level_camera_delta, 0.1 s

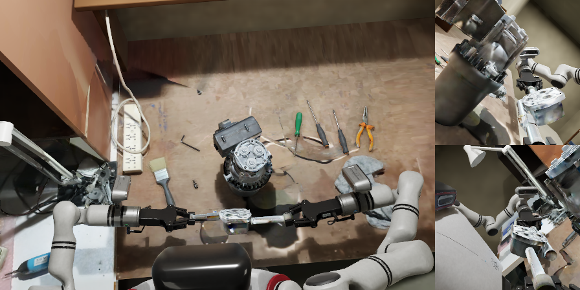R 177 955 143, -97 12 -21, -8 66 75, 27. L -93 978 147, 99 15 -1, 9 -66 -75, 22. Camera 1130, -2 94 35, 100 2 0

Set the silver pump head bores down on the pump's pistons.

R501473507484504502473 L502474505484499496478
